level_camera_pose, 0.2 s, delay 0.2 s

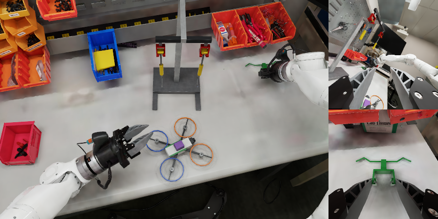R 430 898 647, -6 83 56, 99 0 10, 47. L -47 701 304, 86 -27 43, 27 -46 -84, 34. Camera 916, 0 88 47, 100 0 0
R608724412494583556599500510047 L488675326586473543527454416034

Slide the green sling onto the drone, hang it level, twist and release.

R607721411493582556599501511003 L488676326586473543527453416034
